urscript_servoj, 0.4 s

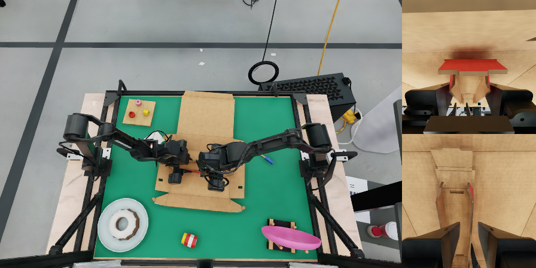R joints 5 116 79 -36 3 9, -28 -27 44, 3 30 -95, -100 9 0, 23. L joints 3 103 35 23 5 6, 1 67 15, -7 -71 -70, 99 -10 1, 45. Camera -284 9 1012, 40 1 -91, 1 -100 -1
servoj([0.0832, 2.0225, 1.3812, -0.6305, 0.0473, 0.1658]) # right
rq_move(182) # right
servoj([0.0533, 1.7966, 0.6098, 0.4069, 0.0909, 0.1128]) # left
rq_move(111) # left

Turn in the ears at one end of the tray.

servoj([0.0625, 2.0371, 1.5051, -0.8715, 0.0192, 0.1549]) # right
rq_move(91) # right
rq_move(127) # left
